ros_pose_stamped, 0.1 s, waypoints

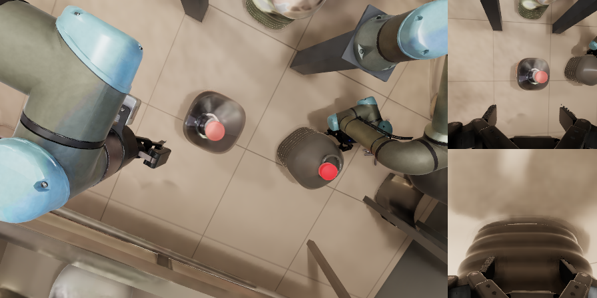R -308 -606 114, -49 24 -84, -43 -90 0, 88. L -461 170 988, 0 -12 -99, 0 -99 12, 87. Camera -314 85 1531, -18 -14 -97, 43 -90 5
right_pose: {position: {x: -0.3082, y: -0.6060, z: 0.1136}, orientation: {x: -0.935, y: 0.211, z: 0.278, w: 0.064}}
right_gripper: {position: 0.0876}
left_pose: {position: {x: -0.4606, y: 0.1697, z: 0.9882}, orientation: {x: 0.998, y: 0.000, z: -0.001, w: 0.059}}
left_gripper: {position: 0.0870}

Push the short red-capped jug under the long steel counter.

right_pose: {position: {x: -0.3187, y: -0.6051, z: 0.1188}, orientation: {x: -0.933, y: 0.213, z: 0.283, w: 0.063}}
left_pose: {position: {x: -0.4606, y: 0.1698, z: 0.9879}, orientation: {x: 0.998, y: -0.003, z: -0.002, w: 0.058}}
left_gripper: {position: 0.0871}
